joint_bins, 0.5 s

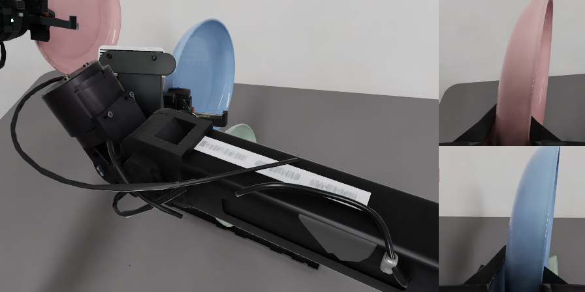R joints 66 112 108 -28 60 28, 343 89 325, 96 1 -29, 1 -100 1, 10. L joints 1 80 89 -30 1 5, 447 316 377, 91 4 -41, 0 -100 -8, 10. Camera -45 -35 632, 69 10 -71, 15 -99 0

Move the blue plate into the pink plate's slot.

128 165 143 169 131 109 0 128 128 128 128 128 128 0
